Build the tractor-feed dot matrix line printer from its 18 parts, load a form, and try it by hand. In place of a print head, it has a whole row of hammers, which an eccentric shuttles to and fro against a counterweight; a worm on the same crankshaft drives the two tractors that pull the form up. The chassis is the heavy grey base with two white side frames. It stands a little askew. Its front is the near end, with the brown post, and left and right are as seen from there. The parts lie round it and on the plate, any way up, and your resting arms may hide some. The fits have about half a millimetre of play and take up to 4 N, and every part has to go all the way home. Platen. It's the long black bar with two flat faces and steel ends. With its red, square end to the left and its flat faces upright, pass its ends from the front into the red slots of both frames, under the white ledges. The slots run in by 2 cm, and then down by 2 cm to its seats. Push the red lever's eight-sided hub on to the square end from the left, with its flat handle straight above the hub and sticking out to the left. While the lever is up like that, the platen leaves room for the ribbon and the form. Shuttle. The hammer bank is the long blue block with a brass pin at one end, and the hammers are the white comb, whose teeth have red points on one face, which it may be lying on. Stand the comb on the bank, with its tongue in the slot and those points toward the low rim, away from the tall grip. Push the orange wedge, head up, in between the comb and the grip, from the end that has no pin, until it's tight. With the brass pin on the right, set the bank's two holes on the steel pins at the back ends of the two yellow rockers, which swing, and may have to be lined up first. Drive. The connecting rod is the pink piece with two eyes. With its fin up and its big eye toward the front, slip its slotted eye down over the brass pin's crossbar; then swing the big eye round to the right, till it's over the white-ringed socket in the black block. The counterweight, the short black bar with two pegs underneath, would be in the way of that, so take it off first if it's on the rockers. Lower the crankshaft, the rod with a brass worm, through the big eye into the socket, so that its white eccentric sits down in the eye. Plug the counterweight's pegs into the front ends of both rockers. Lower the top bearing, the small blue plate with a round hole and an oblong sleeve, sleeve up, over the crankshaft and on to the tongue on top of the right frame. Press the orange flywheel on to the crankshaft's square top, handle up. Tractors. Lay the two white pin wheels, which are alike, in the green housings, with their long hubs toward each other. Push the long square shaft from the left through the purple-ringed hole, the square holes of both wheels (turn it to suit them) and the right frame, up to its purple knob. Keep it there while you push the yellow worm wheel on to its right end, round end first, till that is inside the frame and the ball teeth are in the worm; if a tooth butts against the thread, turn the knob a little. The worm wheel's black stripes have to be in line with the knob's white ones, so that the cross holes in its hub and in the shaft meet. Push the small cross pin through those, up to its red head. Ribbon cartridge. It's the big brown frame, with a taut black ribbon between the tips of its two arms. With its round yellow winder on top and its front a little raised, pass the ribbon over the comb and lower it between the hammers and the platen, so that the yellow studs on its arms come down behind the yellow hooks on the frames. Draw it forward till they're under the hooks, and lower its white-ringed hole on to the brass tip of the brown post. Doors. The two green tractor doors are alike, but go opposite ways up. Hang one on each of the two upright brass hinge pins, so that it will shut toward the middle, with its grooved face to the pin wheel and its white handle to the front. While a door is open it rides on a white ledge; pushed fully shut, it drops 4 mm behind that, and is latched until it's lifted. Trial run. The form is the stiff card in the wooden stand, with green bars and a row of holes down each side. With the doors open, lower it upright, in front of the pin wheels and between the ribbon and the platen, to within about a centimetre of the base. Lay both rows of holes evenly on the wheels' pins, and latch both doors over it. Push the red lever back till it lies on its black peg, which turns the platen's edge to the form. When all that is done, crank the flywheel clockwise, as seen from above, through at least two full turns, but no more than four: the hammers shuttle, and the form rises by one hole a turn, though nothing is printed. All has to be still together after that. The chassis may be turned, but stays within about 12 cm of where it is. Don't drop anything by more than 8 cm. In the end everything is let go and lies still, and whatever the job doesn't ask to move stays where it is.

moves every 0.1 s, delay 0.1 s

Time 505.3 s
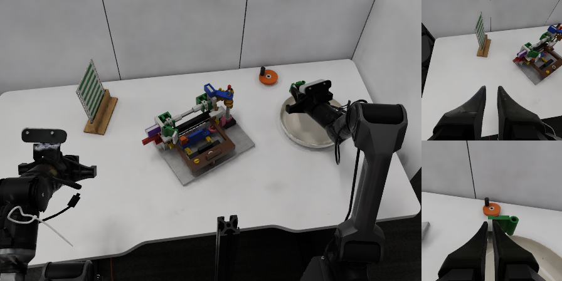C555 R560737461459529587591505541005 L426690368501571571600501497014

R446462494506478503495
R450465490506479503495
R453468488505480503495
R462472489504484502495
R463472486504483502495
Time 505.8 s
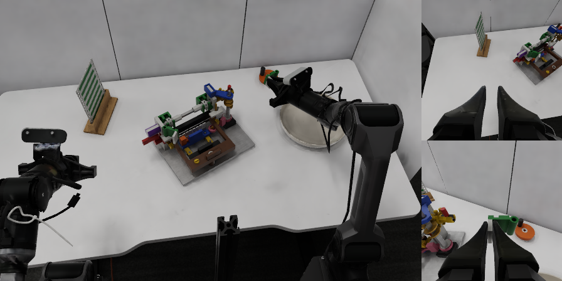C555 R539725458435523572575507566005 L426690368501571571600501497014

R462472484504482501495
R465475484504484501495
R463475481503483500495
R462475478503482500495
R466477479502483500495
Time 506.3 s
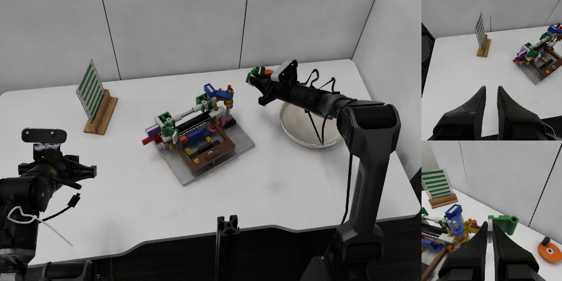C555 R525718453422523558560506580005 L426690368501571571600501497014

R466478476502482499495
R466480473502481497495
R470482475502483497495
R469485472501482496495
R468488469501481494495
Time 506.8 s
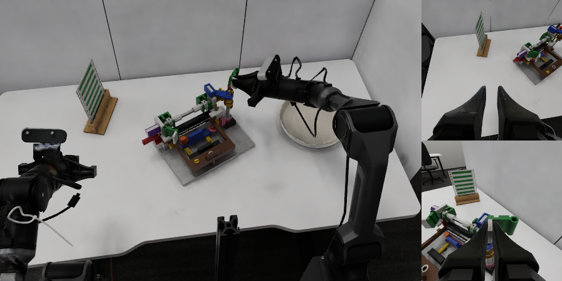C555 R512713445412526539542504591005 L426690368501571571600501497014

R474490473501484495495
R479501475501486495495
R484510480501488496495
R486514482501490496495
R488515485501491497495
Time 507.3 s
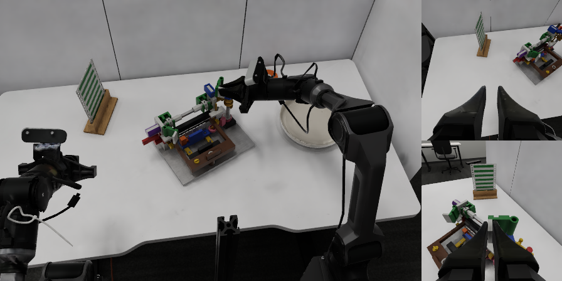C555 R504714436408533523525502597005 L426690368501571571600501497014

R492515490501494498495
R496514493501496499495
R498513495500497500495
R498512495
R498511495
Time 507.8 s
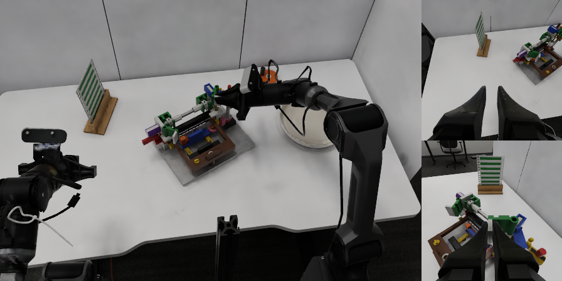C555 R502719434409536519520500598005 L426690368501571571600501497014

R498510495
R498510495
R498508495
R498505495
R498503495
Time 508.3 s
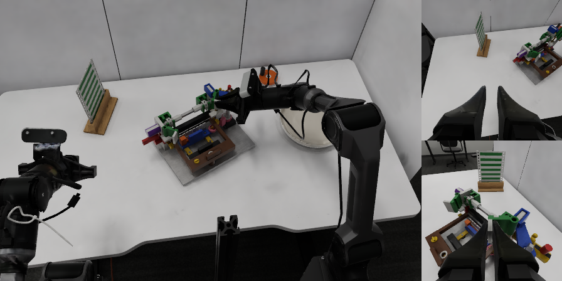C555 R502723434409536519520501598005 L426690368501571571600501497014

R498501496
R498501496
R498501496
R499500497
R500500498
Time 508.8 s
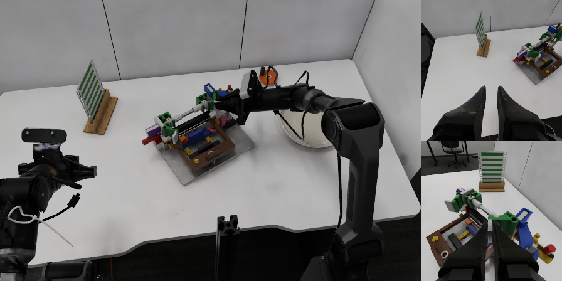C555 R501723433408535518519501598005 L426690368501571571600501497014

hold
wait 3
R502503500
R504505501501501500495
R504505501
R503503501
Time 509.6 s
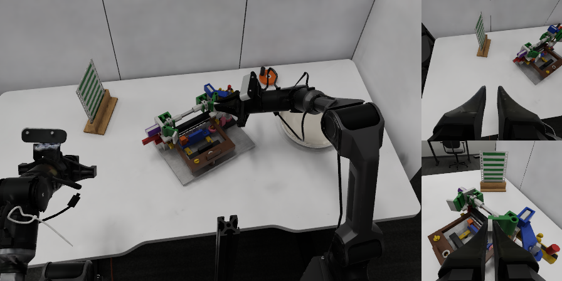C555 R501724432408535517518501598005 L426690368501571571600501497014

R502501501
R502501501
R502500501
R502500502
R502500502
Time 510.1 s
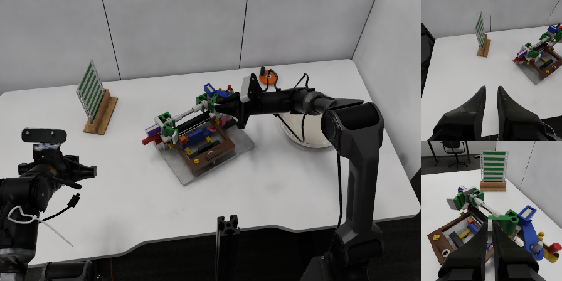C555 R502725432408535517519500598005 L426690368501571571600501497014

R502500501
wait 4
R500501501
R500502501500500501495
hold
hold
